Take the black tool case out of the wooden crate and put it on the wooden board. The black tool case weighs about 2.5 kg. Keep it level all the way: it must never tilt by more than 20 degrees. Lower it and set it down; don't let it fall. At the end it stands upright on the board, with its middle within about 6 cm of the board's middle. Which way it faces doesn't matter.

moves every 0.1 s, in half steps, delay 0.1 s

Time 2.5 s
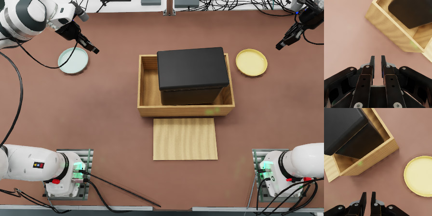C570 R622675380461590480544538581013e642586278 L429681384545589495555468422013e381587273

R456524475514470524488 L571514449514532480487
R460520479514474522488 L561510457512528482488
R458524477514472522500 L565514455512530482500
R454526479514470524500 L569514453514532482500
R460522483512474522500 L561512463512528484500
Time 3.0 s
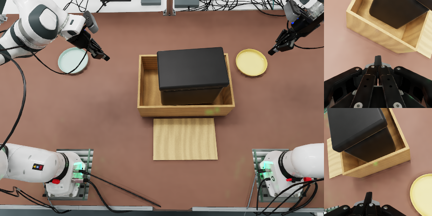C570 R615681376453585477521536591000e642586278 L442685375552584489533468411001e381587273

R458526483512472522500 L567516461512530482500
R454528485512470524500 L573520461512532480500
R460526489510474522500 L563518469510528482500
R456528491512472522500 L570526471510528482500
R452530491512470524500 L576528471510532482500
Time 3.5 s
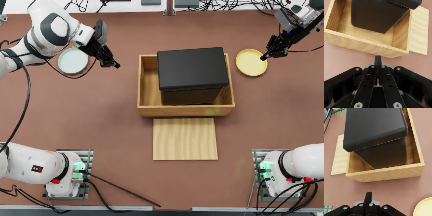C570 R609685373448581473502533594000e641587280 L452688368557580483514470406001e382587273

R458524493510474520500 L568524477510528484500
R452522491510472522500 L574524479510528482500
R452518491510472522500 L574520483510528482500
R456514493510476520500 L566514489508524484500
R458508493506484514500 L564510497506516488500
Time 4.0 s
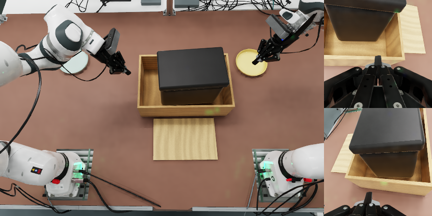C570 R601690371444577468481526595000e641588284 L464693362560576476494474404001e385587278

R460502495504492510500 L560504505504508492500
R460498497502496506500 L556502507504504494500
R464498499 L550500507504502494500
R472498502 L538498509504500494500
R474498502 L534496509
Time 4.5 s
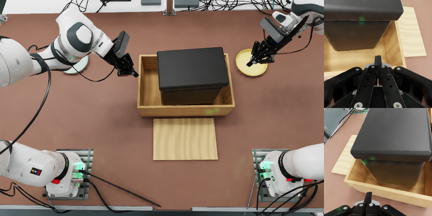C570 R596692370444575465474524594000e640588286 L472695360560575473488476404001e387588281

R474498504 L530496510
R472498504 L532496511
R470500502 L534496511
R468500501 L536496511
R474500502 L532496511
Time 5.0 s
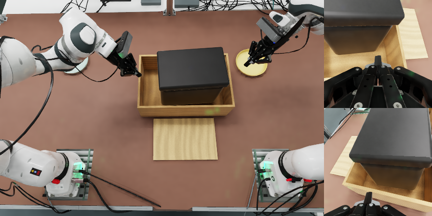C570 R593691370444575465473523593000e639588286 L475695361561575474487477404001e388588282

R480500502 L526496510
R486500502 L522496510
R488500502500506502500 L518496508
R490500502 L516496508
R494500500 L514498506
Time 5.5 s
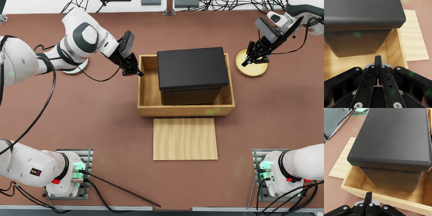C570 R591691370443575466474523594000e639588286 L477695361561575474487477403001e388589283

R496498498 L510498504
L506500502
hold
hold
hold
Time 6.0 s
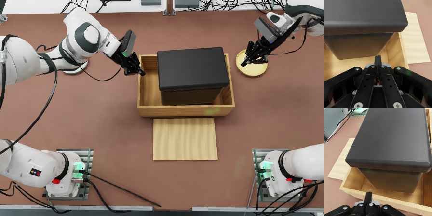C570 R590692370442574466475523594000e639588286 L479694362562574475488477403001e389589284

hold
hold
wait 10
R494516502496496500500 L502514502
R488532500492494500500 L508528502
R482548502482486500500 L512542506
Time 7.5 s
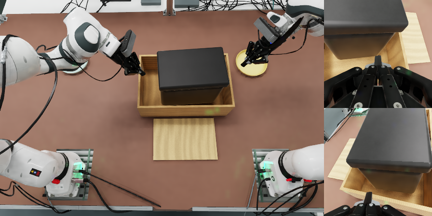C570 R590691369442574466475523594000e639588286 L479695362562574475488477403001e389589284

R476560504476482500500 L518554506
R472566510468476499500 L522558508500504500500
R472566518466472497500 L526558510
R464558521468472497500 L538546515502506498500
R460550521472474496500 L550538515502506496500
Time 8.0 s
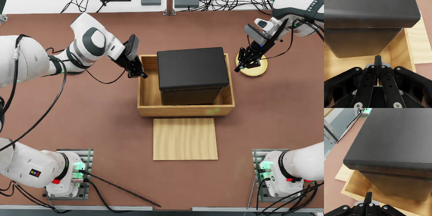C570 R584700367445569453467535588000e636592296 L481703363561575475490476404001e392591289

R458534517480480496500 L558524513502506496500
R460518513488484496500 L560514511502506496500
R472506512492488496500 L552506509502504496500
R482498508494492496500 L542502509
R490498508496492496500 L532502507
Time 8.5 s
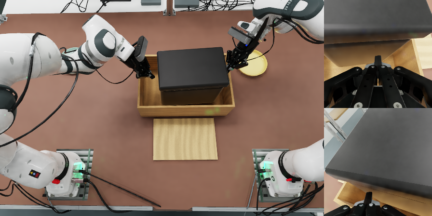C570 R574705368449564443461542582000e632598308 L489706364561575474488477404001e395593294

R492502506496494498500 L528502506
R490504506496494498500 L528502504
R482504506496494498500 L528504504
R476504506496494498500 L530504504
R470504506496494498500 L530506504
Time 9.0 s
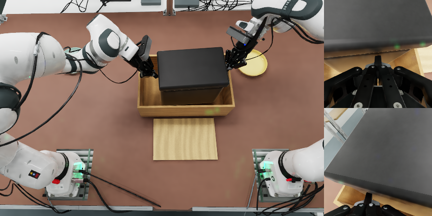C570 R573704368449565443462542582000e632598308 L493706364562574474487477403001e396594295

R464504505496494498500 L530506504
R458504503496494500500 L536506507
R456498503496494500500 L538500507
R456492503496494502500 L540494507
R454486503496494504500 L540486507
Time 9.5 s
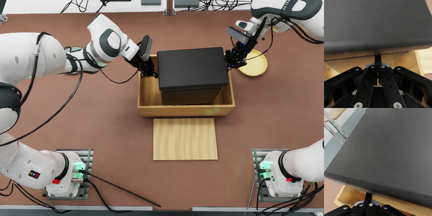C570 R573704368450565443462543582000e632598308 L494706364562574474488477403001e397594296

R454478503496494504500 L542478507500502496500
R452472503496494506500 L542468507
R452464503496496506500 L544460507502502494500
R450458503494496508500 L546452507502502494500
R450450503494496508500 L546444507502502492500
R448444503494496508500 L548436507502502492500
R448440503494496510500 L548430507502502490500
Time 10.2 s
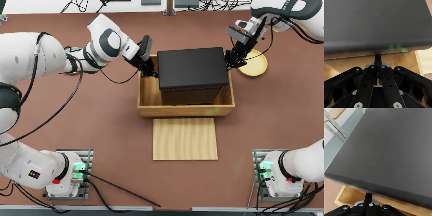C570 R573704368451565443462543582000e632598308 L494706365562574474488476404001e397594296

R448438501496496510500 L550422505502502490500
R448436499496498512500 L550416503500502488500
R450438497494498512500 L550412501500502488500
R448430497494498512500 L550408499500502486500
R446422497494498514500 L548406497500502486500
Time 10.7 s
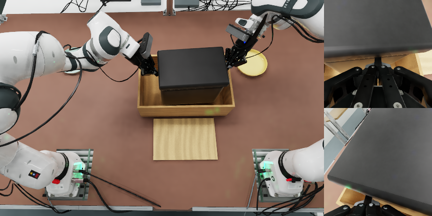C570 R573702369451565442462543582000e632598308 L495703366562574475488477403001e397594295

R446416497494498514500 L546408495500502486500
R440406495494498516500 L552394493500502486500
R436396495494498516500 L556382493500502486500
R436400493494498516500 L556384493500502486500
R436408493494498516500 L556390493500502486500
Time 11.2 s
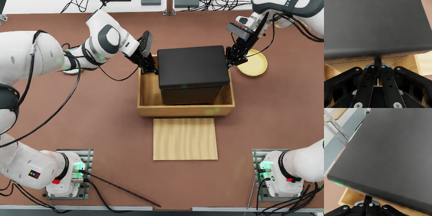C570 R573699369451565442462543582000e632598307 L495701367563574475489477403001e396594295

R436420493494498516500 L556398493500502486500
R434428493494498516500 L556406491500502488500
R434432493492498516500 L556410491500502488500
R434432493492498516500 L556410491498502488500
R434432493492498516500 L556410491498502488500
R434432493494498516500 L556410491500502488500
R434432493494498516500 L556410491500502488500
R434432493494498516500 L554410493500502488500
R434420493494498516500 L554398493500502488500
R436408493494498516500 L554386491500502488500
R434384493494498516500 L554362491500502486500
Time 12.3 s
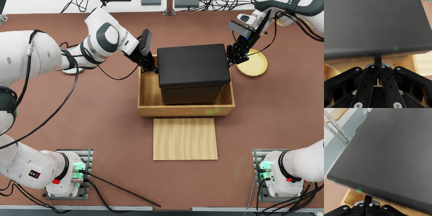C570 R573696369451565443462543582000e632597306 L495698367563574476489478403001e395593293

R434388493494498516500 L554366493500502486500
R434374491494500516500 L554352493500502486500
R434390491494500516500 L554368491500502488500
R434370489494500516500 L556348491500504488500
R434386491494500516500 L554364491500504488500
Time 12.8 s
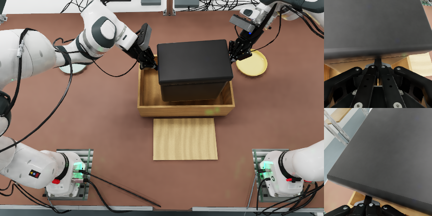C570 R573688369451565443462543582000e633595303 L495690367564573475488478403001e394592291

R432362489494500516500 L554342493500504488500
R430380491494500516500 L554360493502504488500
R430358489496502516500 L554340493502504488500
R430378491496502516500 L554360493502504488500
R430358489494502518500 L554340493500504486500
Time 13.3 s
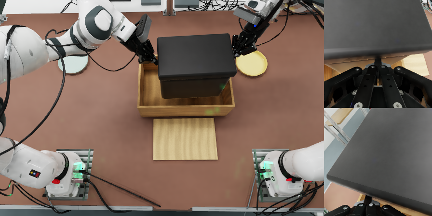C570 R574678369450566443463543582000e634593299 L495679367563573474487477403001e392591288

R430376489494502518500 L554360491500504486500
R430364487494502518500 L554348489500504486500
R430384489496500518500 L554368489502504488500
R430370489496500518500 L554356489502504488500
R428364473496500518500 L552348473502504488500
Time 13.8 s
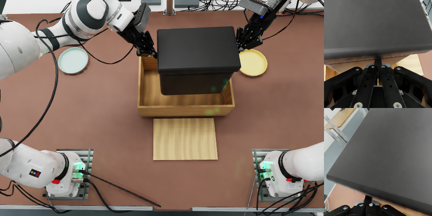C570 R574667368449566444465543583000e635591295 L495668367563573473485477404001e391590286

R428378475494500518500 L552364473500502488500
R429372461496500518500 L551358459500502488500
R429384441496500516500 L549370437502502488500
R427392419496500516500 L547378417502502488500
R428408399496502516500 L546394395502502488500
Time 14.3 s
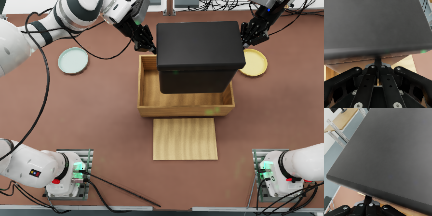C570 R573656364449566445465543583000e636589289 L495657364563573472483477404001e389589282

R428422383496502518500 L544408379502500488500
R430432403496502518500 L546420397502500488500
R430440403496502518500 L546426393500498486500
R429442407498504516500 L546430393500498484500
R431444419498504516500 L548430405500496482500
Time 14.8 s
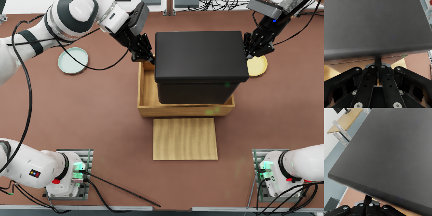C570 R572652347449565443464544582000e638586275 L494653349560574470482477404001e385587270

R431444413500504516500 L546430399502496482500
R433442409500506516500 L546428393502496482500
R433442417500506518500 L546426401504494482500
R433440411500506518500 L546424395504494482500
R433440407500506518500 L544424391504494482500
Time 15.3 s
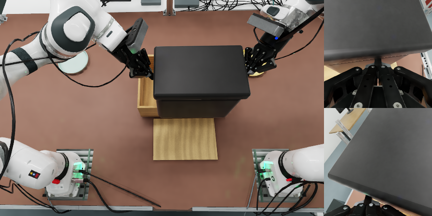C570 R571652332449564442464545582000e640586262 L493653334560574469481475405001e381587259

R435438417500506516500 L544424403504494482500
R435438413500506516500 L542424399502494482500
R435436411500506516500 L542422395502494480500
R437436423500506518500 L541422409502496480500
R439436423500506518500 L541422409504496480500
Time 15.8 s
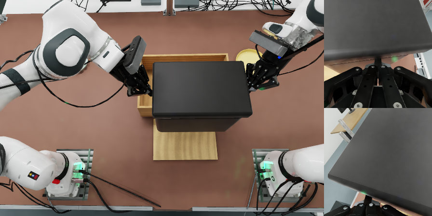C570 R570653316449564442464545581000e642587247 L492653318560574469481475405001e375589246

R439434423500506518500 L541422409504494480500
R441436421500506518500 L541426409504494480500
R441438419500506518500 L539428407504494480500
R441448421500506518500 L539440409502494480500
R441458425500504518500 L539452415502494480500
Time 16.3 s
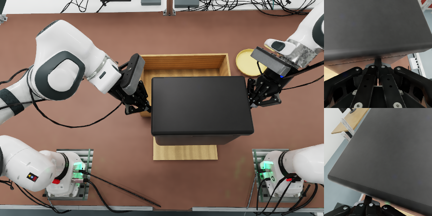C570 R569654303449564442464545582000e645592234 L491653303560574469481475405001e369592236

R443476441500504518500 L541470433502494480500
R443492457500506518500 L543484449504494480500
R442506479500506520500 L544500471504494482500
R442516493500506520500 L544510487504494480500
R442520505498504522500 L548516499504496480500
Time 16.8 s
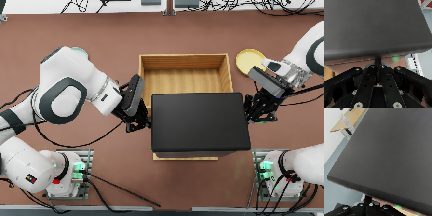C570 R569664293449565443465545582000e648596225 L490663293560574469483475405001e365595231

R444522513498502522500 L550520507504498480500
R444496513498502522500 L552496509504500480500
R446498521496500520500 L554500515502502482500
R446502527496500520500 L556506521502502482500
R446486525494498520500 L556492519502502482500
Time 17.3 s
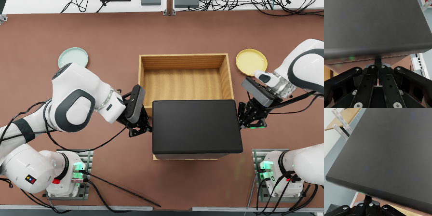C570 R569679293448565445467544584000e646595227 L490677293561573471484476404001e367594233

R444496527494498520500 L558500519502502482500
R444504527494498520500 L560506519502502482500
R442504527494498520500 L560506517502502482500
R442500523494498520500 L560502515502502482500
R440486519494498520500 L560488511502502482500
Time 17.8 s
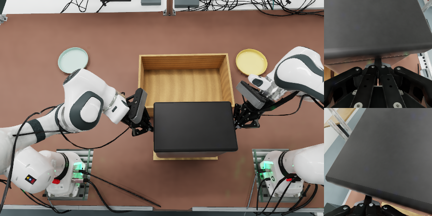C570 R569692296448566446467544584000e644591234 L491690296562573471484476404001e372591240

R440472517494498520500 L560472507502502482500
R440460515494498520500 L560460505502502482500
R438454513496498520500 L560452503502502482500
R438452511496498522500 L560450503504502482500
R438452511496498522500 L560450503504502482500
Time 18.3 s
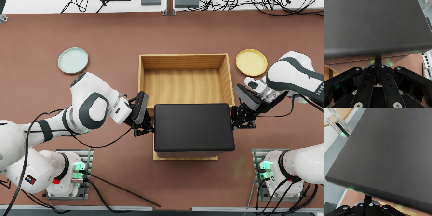C570 R569699297448565445467545583000e642589241 L491698297561573470484475405001e376589246

R438454511496498522500 L562452501504502482500
R438454511496498520500 L562452503502502482500
R438454511496498520500 L558454501502502482500
R440454511496498520500 L554454501502502484500
R442452511496498518500 L556448501502502484500
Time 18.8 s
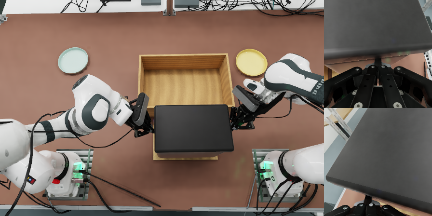C570 R569701297448565445467544583000e641588243 L491701297561573470484475405001e378588248

R446456511496498516500 L554448501502502484500
R448460511496498516500 L552450501502502484500
R450464509496498514500 L550454501502502486500
R454468509496496514500 L548458499502502486500
R456470511498496514500 L548458501504502486500
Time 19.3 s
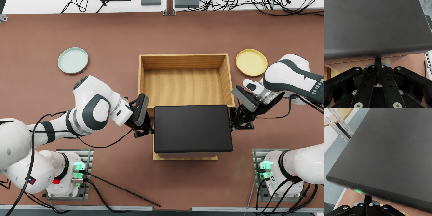C570 R568702296447565445467544583001e641588243 L490702297561574470484475405001e378588248

R456468511498498512500 L548456501504502486500
R456468513498498512500 L548456503504502486500
R456468513498498512500 L548456503502502486500
R456468513498498512500 L548456505502502486500
R456468513498498512500 L548456505502502486500
R456468513498498512500 L548456505502502486500
R456468513498498512500 L548456505502502486500
R456468513498498512500 L548456505502502486500
R466478511498498510500 L534470503504502490500
R478488510498496506500 L520484502504502494500
R494498506498496504500 L504498502504504496500
R508506504500494502500 L488510502504504500500
R534498505 L464500501
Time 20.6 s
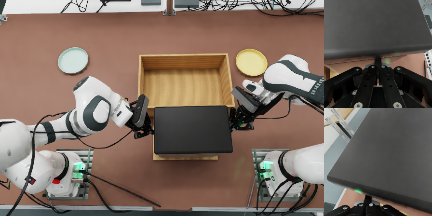C570 R569702296448564444466544583001e641588243 L490703296560574470483475405001e378588248

R562490503 L438492501
R568456503500494502538 L430460501506504498537
R564420501500494504538 L426426497506506498537
R544392501502494504540 L438400493506506498540
R530376500504494502540 L450388489506502500540
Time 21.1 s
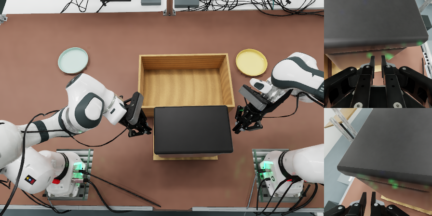C570 R576699296447563443466546582019e642589241 L485698297561573469483475405021e374589244

R520382502506496498540 L458400489506502502540
R518396502504496496540 L464416491506502504540
R518428502504496496540 L468448495504502504536
R518456502502494496528 L474474500502502506523
R518474502500494498516 L476492502502502506510
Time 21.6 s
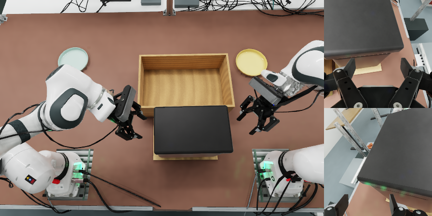C570 R577682296446564445465543584085e646594229 L482681296563572471482477404088e364595231

R518482502498494498505 L478500502502502506500
R516482502496494498500 L480502502502502506500
R516482502496494498500 L480502502502502506500
R512484506 L482498502
R508486508 L488496500
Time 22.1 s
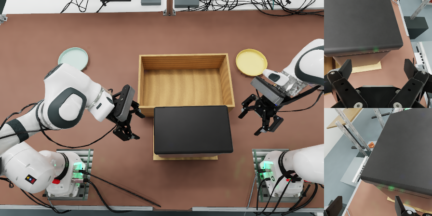C570 R579681295448564444464543583089e646595228 L480682296561574471482476404089e363596230

R502494506e488494508 L494494498
L498496498
R498504502
R498506500
R498506500 L500506498
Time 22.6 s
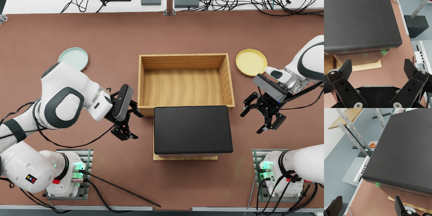C570 R580680296448564443464544582089e645594229 L479680296561574471482477404089e363596229

R498502500 L500506498
L500506498
L500506498
L500504498
hold
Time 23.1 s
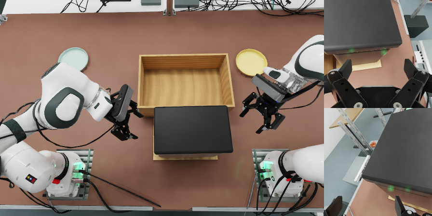C570 R580680297449564442464545582089e644593230 L479681296560574471482477404089e363597229

hold
hold
hold
hold
hold
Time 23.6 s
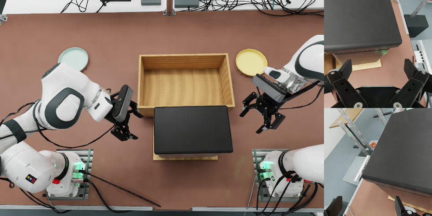C570 R580680297449564442463545582089e644593230 L479681296560574471482477404089e363597229

hold
hold
hold
hold
hold
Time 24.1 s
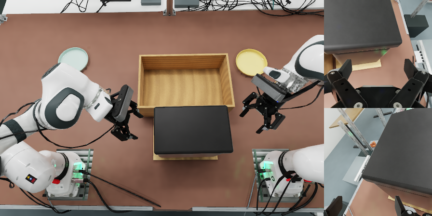C570 R580680297449564442463545582089e644593230 L479681296560574471482477404089e363597229

hold
hold
hold
hold
hold
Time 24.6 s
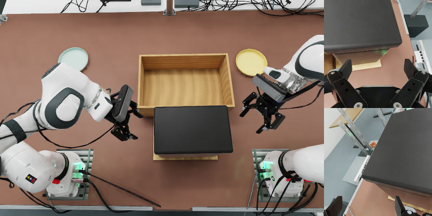C570 R580680297449564442463544582089e644593230 L479681296560574471482477404089e363597229

done
